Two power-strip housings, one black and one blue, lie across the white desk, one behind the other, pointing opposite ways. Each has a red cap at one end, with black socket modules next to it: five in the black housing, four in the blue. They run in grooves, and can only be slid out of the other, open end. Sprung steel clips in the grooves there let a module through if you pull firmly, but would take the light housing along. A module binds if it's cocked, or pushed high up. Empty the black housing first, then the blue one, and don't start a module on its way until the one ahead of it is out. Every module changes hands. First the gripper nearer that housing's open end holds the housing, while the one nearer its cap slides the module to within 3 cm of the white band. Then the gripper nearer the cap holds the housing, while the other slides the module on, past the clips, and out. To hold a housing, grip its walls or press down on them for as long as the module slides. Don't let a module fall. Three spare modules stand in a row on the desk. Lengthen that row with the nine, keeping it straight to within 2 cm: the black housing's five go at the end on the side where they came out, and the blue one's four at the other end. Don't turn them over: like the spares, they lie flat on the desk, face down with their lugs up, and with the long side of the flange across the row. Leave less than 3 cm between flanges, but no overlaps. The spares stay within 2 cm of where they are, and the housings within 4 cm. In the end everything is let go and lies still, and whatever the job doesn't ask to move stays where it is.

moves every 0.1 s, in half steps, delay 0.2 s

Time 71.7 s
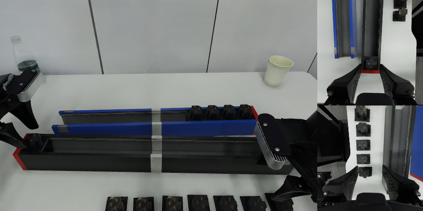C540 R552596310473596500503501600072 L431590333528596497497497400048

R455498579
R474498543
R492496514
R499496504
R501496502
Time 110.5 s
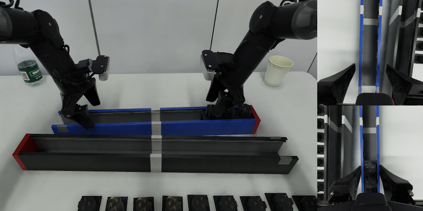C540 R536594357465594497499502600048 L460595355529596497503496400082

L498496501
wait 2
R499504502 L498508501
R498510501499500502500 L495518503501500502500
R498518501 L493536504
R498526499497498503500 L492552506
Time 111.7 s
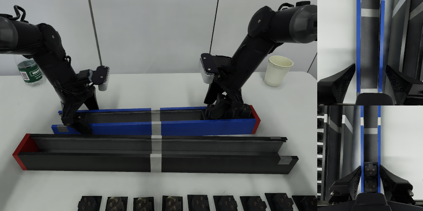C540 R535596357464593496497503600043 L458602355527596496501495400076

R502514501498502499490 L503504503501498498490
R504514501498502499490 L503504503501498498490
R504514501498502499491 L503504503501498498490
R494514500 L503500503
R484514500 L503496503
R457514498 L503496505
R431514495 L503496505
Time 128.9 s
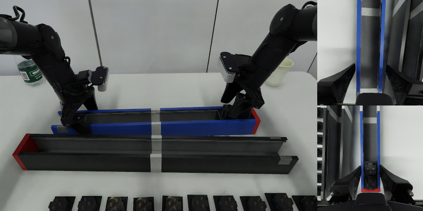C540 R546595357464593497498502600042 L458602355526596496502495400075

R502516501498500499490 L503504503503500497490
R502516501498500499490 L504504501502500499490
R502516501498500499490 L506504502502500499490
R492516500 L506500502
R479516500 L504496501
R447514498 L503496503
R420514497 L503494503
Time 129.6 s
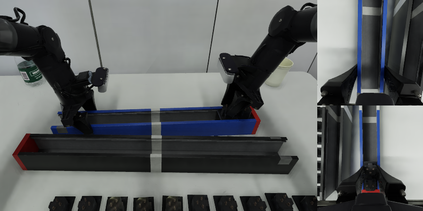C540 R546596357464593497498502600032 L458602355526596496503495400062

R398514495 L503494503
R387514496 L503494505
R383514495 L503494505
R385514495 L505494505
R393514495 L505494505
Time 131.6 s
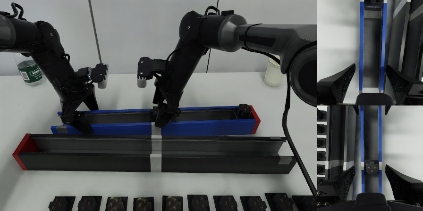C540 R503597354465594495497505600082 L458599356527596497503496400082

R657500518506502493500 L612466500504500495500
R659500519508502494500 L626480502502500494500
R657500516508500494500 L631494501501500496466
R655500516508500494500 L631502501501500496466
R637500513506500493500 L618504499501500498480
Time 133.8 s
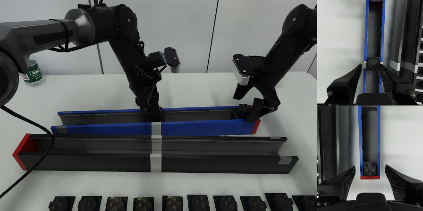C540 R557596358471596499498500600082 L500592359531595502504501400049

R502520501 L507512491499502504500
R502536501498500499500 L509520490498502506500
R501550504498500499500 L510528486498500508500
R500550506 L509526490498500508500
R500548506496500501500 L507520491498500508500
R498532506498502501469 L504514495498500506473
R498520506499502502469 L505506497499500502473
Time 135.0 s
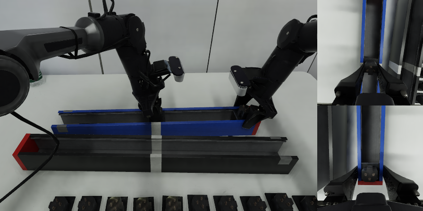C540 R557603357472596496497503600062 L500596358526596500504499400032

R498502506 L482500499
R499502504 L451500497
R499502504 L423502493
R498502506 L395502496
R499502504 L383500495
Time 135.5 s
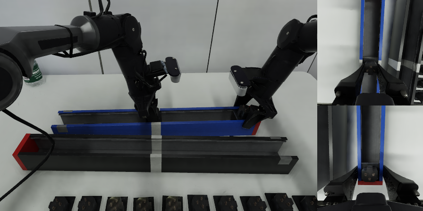C540 R557603357472596496497503600062 L496596357526597499503499400032

R499502504 L375500495
R499502504 L371500495
R501502504 L375498495
R501502504 L377498495
R501502504 L387498496
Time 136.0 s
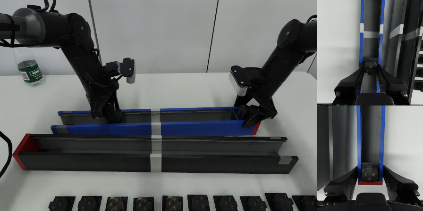C540 R557603357471596496497503600062 L471596355526597498504497400032

R501502504 L393498495
R501502504 L404498494
R501502504 L412496494
L421496495
R502502501 L421496495
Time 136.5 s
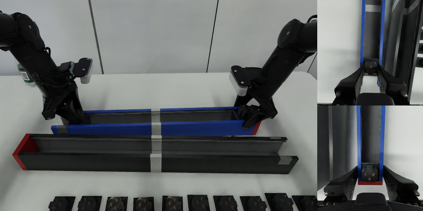C540 R557603357471596496497503600062 L448596355527596499504498400032

R502502501500504500490 L425496494
L431496493
L440496492
L448496494
L460496495
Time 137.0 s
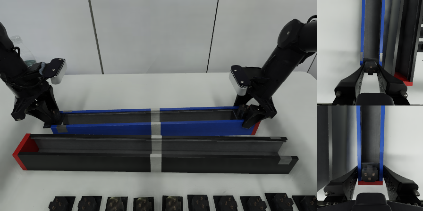C540 R557603357471595496497503600062 L433596355528596499503498400032

L476496496
L491496495
L499496498
L502496499
L503496497
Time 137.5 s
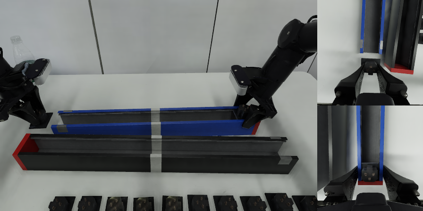C540 R557603357470595496497503600062 L426596354528596500505499400032

L502496499
L502496499
L502496499
L504496499
L504496499
L504496499
L502496499
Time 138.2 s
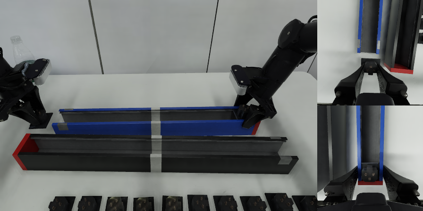C540 R557603357470595497499503600062 L426596354528596500504499400032

L502496499
hold
R502500501501498498521 L504488499
R500500500500498500521 L506482500
R499500502502498501514 L510466486
R495496503 L514456471
R493490504 L523458425
R491484504 L529470386
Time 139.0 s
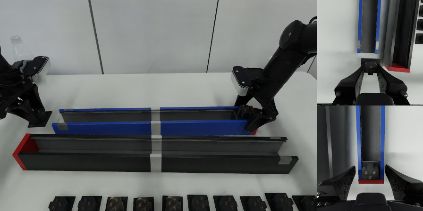C540 R558604357471596496500504600081 L426593353528596500503499400032

R492468506504494501500 L530486353
R492454506506494502500 L530496344502502501490
R494442507507494504500 L530504340
R496438505509494505500 L530510340504504499490
R498446506509494507500 L529532365
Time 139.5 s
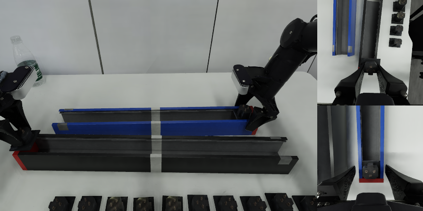C540 R558602357471596496501504600081 L431587326528596498503497400032

R497454503509494507500 L530550390
R495466505509494507500 L528566437
R491474504509494507500 L524574471506502502490
R489482501507492506467 L520572495506502502490
R487484503505492505467 L516572502
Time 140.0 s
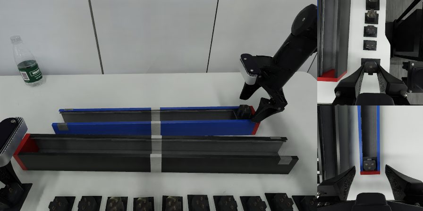C540 R560596358470595500502501600081 L437595301529596497500497400032

R486484505505494504480 L510560503
R486484505505494504500 L506550500
R486484505505494504500 L502534499
R488484505505494504500 L501526496
R486484505505494504500 L501516496
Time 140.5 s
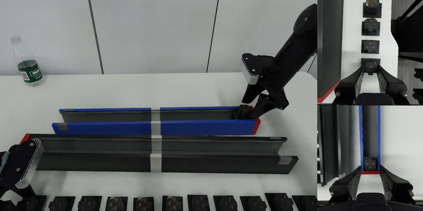C540 R560595357469595500501500600049 L440606302528596500500500400032

R486484505505494504500 L501512496
R488484505505494504500 L502510494498500499521
R488484505505494504500 L502508494498500499521
R486484505505494504500 L500508494498500499514
R486484505505494504500 L500508494
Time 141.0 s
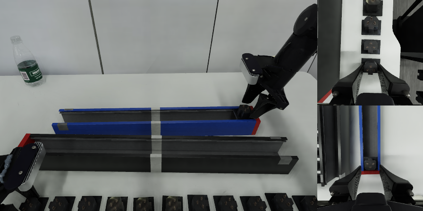C540 R560595357469595500501500600049 L440607302528596500499501400044

R486484505505494504500 L500508494
R486484505505494504500 L500510494
R488484505505494504500 L500510494
R488486505505494504500 L502498494
R491490504 L506486493
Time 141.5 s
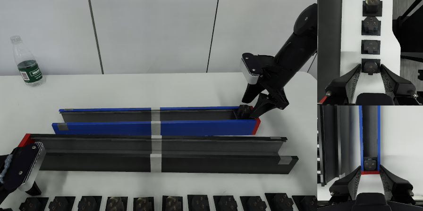C540 R560595357469595500501500600049 L440607302529596500499501400052

R493492504 L514458502
R493492504 L522434512
R493492502 L527418537
R493492502 L533414555
R493492502 L534428580495498503500
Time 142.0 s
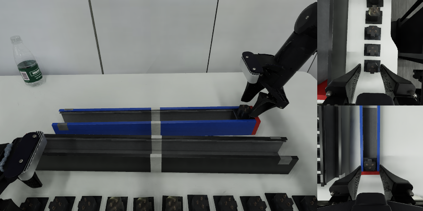C540 R560594358468595501500499600049 L442600304529596501499501400052

R493494502 L535444599495496503500
R493494502 L536474611493496502530
R495494503 L536492618493496502530
R495496503 L535506620493496502517
R495496503 L535510620493498502500
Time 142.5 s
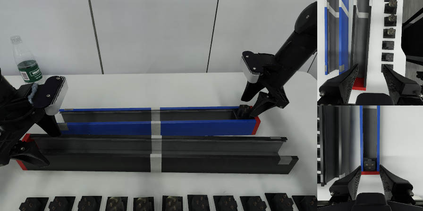C540 R560594358468595501499499600049 L449587324529596501500501400073

R495496503 L536520611495498503500
R495496503 L534528603
R495496503 L530534581496498501500
R497496503 L524534563
R498496501 L515526535
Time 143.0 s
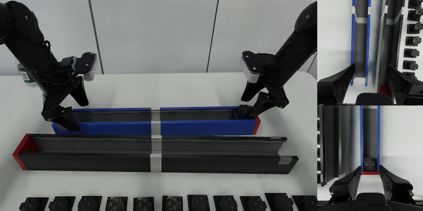C540 R560594358468595501499499600049 L456589349528596500502499400082

R499496502 L510518515
L505510504
L504508499
L504508499
L502506499
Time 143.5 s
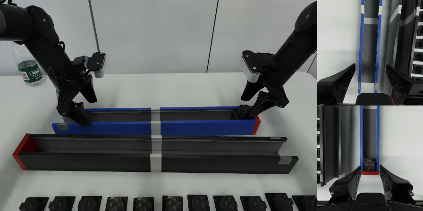C540 R559594358467595501499498600049 L458593356528596499502498400082

L504506499
L502506499
L502508499
L502508499
L502508499
L502508499
L502506499
L502506499
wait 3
R496500499 L501502504
R490500499498502501500 L500502508
R488504499 L499506510
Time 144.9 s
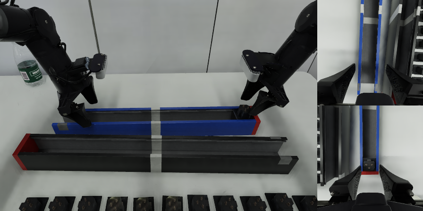C540 R559594358467595502499498600049 L459594356528596498503497400082

R484506498495502503500 L497510510
R488516497493502504500 L498528506499502502500
R492526498491504504500 L497542503
R495534496491504504500 L497546503
R497536495491504504500 L497544503
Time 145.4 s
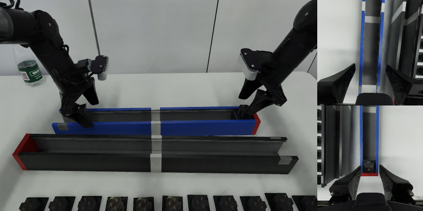C540 R558593358466594501499498600049 L459596357528596497502496400082

R499528498493502502500 L499528502
R501522498494502500500 L499516502
R501518498494502498472 L501506502502502499469
R501516498496502499472 L501504502501502498469
R501516496496502499485 L501504502501502498483
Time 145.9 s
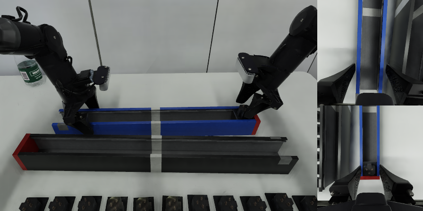C540 R557596358464593499499501600043 L458602357527596496502495400076

R503516497496502499490 L501504502501502498490
R503516497496502499490 L501504504502500499490
R503516497496502499490 L501504504502500499490
R490516497 L501500504
R480516497 L501496502
R452514495 L501496502
R424514496 L501494504
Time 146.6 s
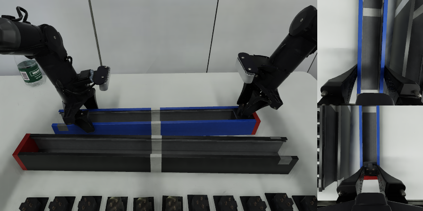C540 R556596358464593499500501600032 L458602357527596496502496400062

R395514496 L501494504
R381512496 L501494504
R374512496 L501494504
R372514498 L501494504
R376514497 L501496504
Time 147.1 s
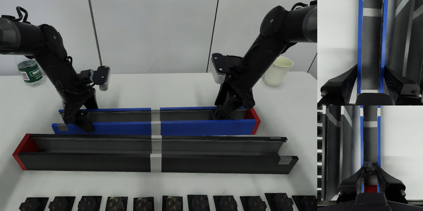C540 R539596357464593497499503600031 L458602357527596496502496400062

R380512498 L501496504
R390514499 L501496504
R399514499 L501496504
R415514499 L501496504
R428514499 L501496502
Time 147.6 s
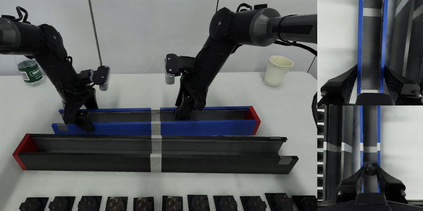C540 R513596356464593497499503600032 L458602357527596496501496400062

R451514499 L501496502
R467514499 L501496502
R485514500499500498540 L501496502
R496514499499500496540 L501496502
R502510501499500496540 L501496502501500498521
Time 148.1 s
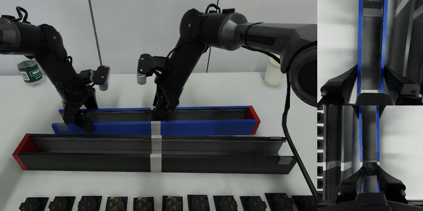C540 R501596356464593498500502600037 L458602357527596496501496400062

R502504501499500498520 L501496502501500498521
R512502501499500498507 L500486500501500498514
R524502503 L497478497
R555504503500502494500 L507462496502500501500
R586502503500502494500 L518450495
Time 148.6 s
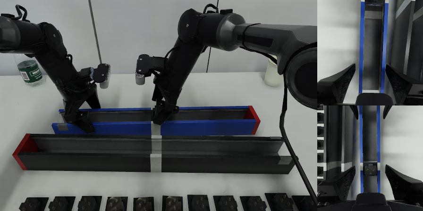C540 R500596356465593497500503600081 L459601358528596498501497400082

R616498509502502492500 L547452494504500501500
R634498512504500493500 L574460494
R639498514506500493500 L601476495502500501500
R639500514506500493500 L614492494502500501500
R627500514506500493500 L620508494501500502466
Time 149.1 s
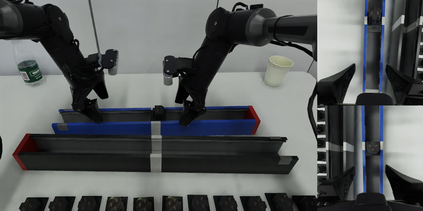C540 R519596355468594494500506600081 L468591359529596502501502400082

R613500512504500493500 L619516496501498504466
R583500508504498495500 L610516499499498504480
R557502503504498495500 L598514500
R531502500 L567514498
R516502500 L543514495496498505500
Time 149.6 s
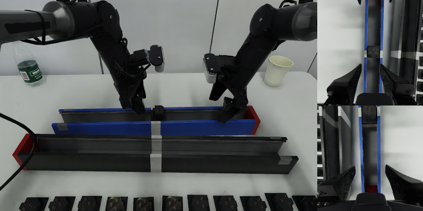C540 R540596357470595496501504600081 L493590360530595505500505400049

R510500501 L518514495498498506500
R510500503 L504514495498498506500
R510500503 L497512497
R510502503 L495512496
R510502503 L495512496
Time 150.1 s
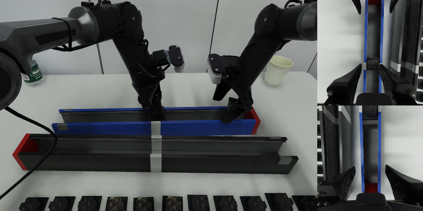C540 R542596357470595496500504600081 L501590360530595505500505400049

R510502503 L495514495
R510502503 L495514496
R510502503 L495514495
R510500503 L495514495
R506500502 L495514495
L495514495496500505500
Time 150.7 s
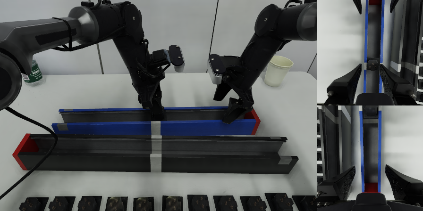C540 R543596357471596496500504600081 L501590360530595505501505400049

L495514495
L495514495
L495512495
L495512496
R499510502 L496520493496498505500
R499520504 L499526489495498505500
R499536504 L499538487493498504500
R496552505 L500546484490500506500
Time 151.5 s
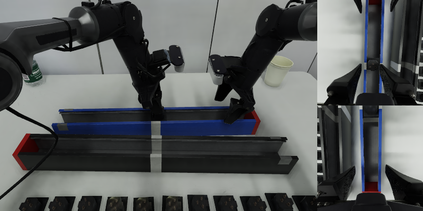C540 R543596357471596497500504600081 L501590360530595505501505400049

R498554501 L502546486491498504500
R496548501 L501538490491498502500
R494530498498500501469 L502528492493498502473
R494518500498500501469 L502520494496498501473
R494512498497500503482 L501516496498498501486
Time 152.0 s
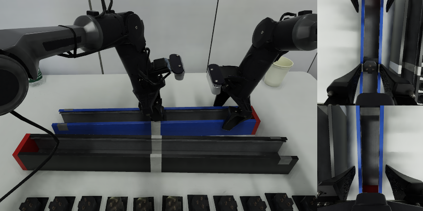C540 R544603357472596498499502600075 L501595358528596501501501400042

R494512498497500503491 L499514496498500501490
R494512498498500501491 L499514496498500501490
R494512498498500501490 L499514496498500501490
R494508498 L488514497
R494504498 L478514496
R494504498 L446514493
R494502498 L417512492
R494502500 L384512491
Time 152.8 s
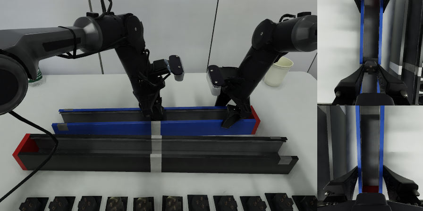C540 R544603357472596498499502600061 L501596358530596501501501400032

R496504501 L370512491
R496502501 L361510491
R496502501 L360510490
R496504501 L362508489
R496504501 L366506490
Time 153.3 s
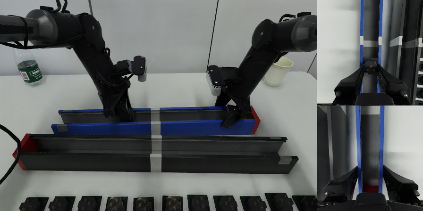C540 R544603357472596497499502600061 L479596357530596500501499400032

R498504501 L376504491
R498504499 L384502491
L395502490
L401502489
L410502488
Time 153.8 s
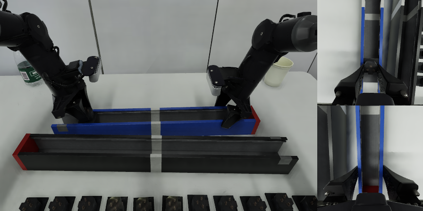C540 R544603357472596498499502600061 L453596356530595500502500400032

L412502488
L416500487
L423500487
L433500488
L439500489
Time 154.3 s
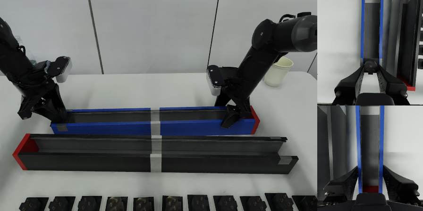C540 R544603357472596498499502600061 L437596356530595500501500400032

L453500491
L465500492
L481500493
L489500493
L494500492
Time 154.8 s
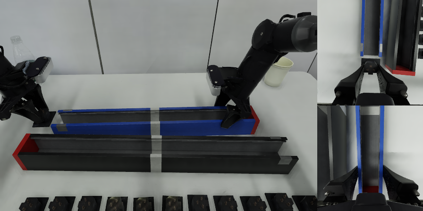C540 R543603357472596498499502600061 L427595355531595501502500400032

L496500493
L496502493
L496502493
L496502493
L496502493
L496502491
L496502493
L497502495
L499502496
L499502496
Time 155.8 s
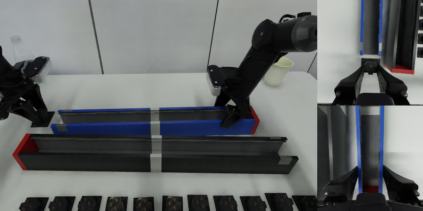C540 R543603357472596498499502600061 L427595355531595500501500400032

L497502495
L497502497
L497502497
L499502496
L499502496
L497502497
L497502497
R500500500500500500521 L497494495
R502500501500500500521 L497486495
R500498500500500500515 L497472481
R496490501 L497458466
R496476501 L497460422501500504490
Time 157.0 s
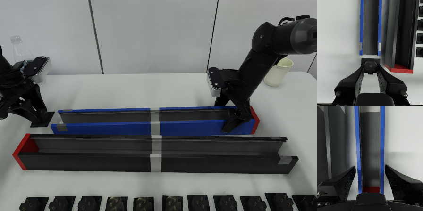C540 R544605357472596496500504600080 L427594354531595500501499400032

R496464501 L497470383498500506490
R506436493504496499500 L496486349498500508490
R516408488507496498500 L495494339502500509490
R547384472512498493500 L494504334504500509490
R572374456518498488500 L494510334503500511490
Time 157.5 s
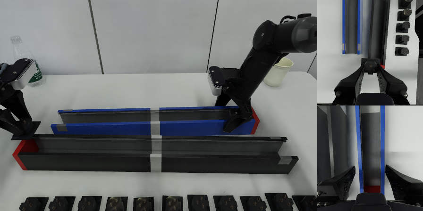C540 R545602356472596495501506600082 L427587334529596498501498400032

R596388431519498484500 L493532361503500511490
R607406411515498481500 L493550384501502511490
R612438402515496481500 L492568431504502509490
R615460399515496481500 L491574464504502509490
R614476401517494482500 L491574489504500509490
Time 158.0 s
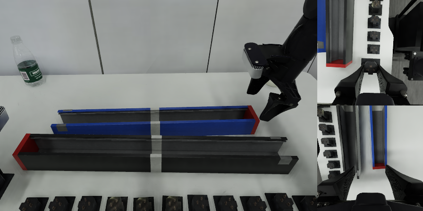C540 R561583345479598504504497600082 L428591303524597497500497400032

R614482409520496481500 L492572498502500509490
R607484422519494484500 L496560499
R602484433516494486500 L501550498
R575486452511492489500 L502534499
R552486469508492492500 L503526497
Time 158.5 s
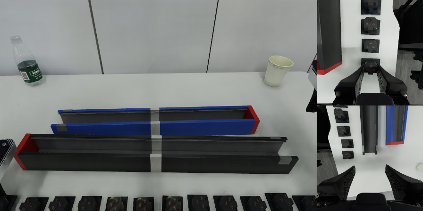C540 R584580325487599510506491599082 L426604301519598500499500400032

R527486485508492494500 L503516497
R512488493507492496500 L502512494
R502488499505494495500 L502512492498500499521
R498488499505494497500 L503512490498500499521
R498488501505494497500 L503510490498498499514
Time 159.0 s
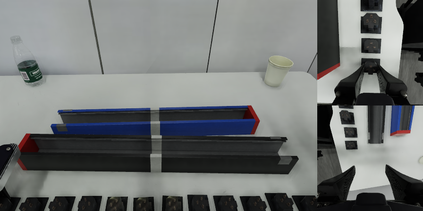C540 R593580320489599512505489599082 L426607301519598500499500400035

R498488501505494495500 L502508492
R498488501507494496500 L502508492
R498488501507494496500 L502508492
R498488501505494497500 L502508492
R498486501505494497500 L502496492
R498486501507494498500 L502484494
R499486504507494496500 L488452505503498505500
R499486504507494496500 L475424516506498508500
